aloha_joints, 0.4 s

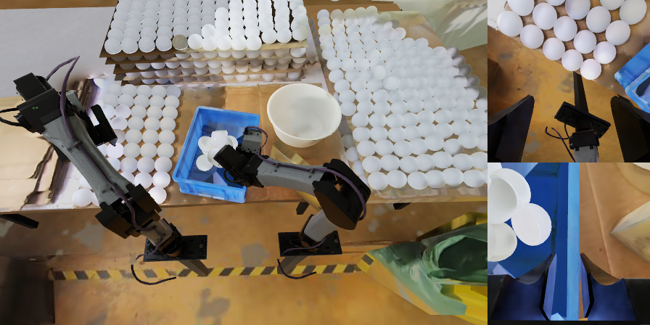R joints 54 87 51 -24 48 53, 280 -30 108, 80 -17 -57, -21 -98 -1, 27. L joints 41 86 110 -87 5 11, 215 405 312, 40 22 -89, 49 -87 0, 87. Camera -180 11 911, 49 -2 -87, -4 -100 1
[0.712, 1.496, 1.914, -1.526, 0.093, 0.184, 1.00, 0.940, 1.511, 0.894, -0.418, 0.845, 0.918, 0.31]

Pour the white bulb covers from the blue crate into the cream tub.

[0.712, 1.496, 1.914, -1.526, 0.093, 0.184, 1.00, 0.941, 1.557, 0.859, -0.374, 0.844, 0.920, 0.00]
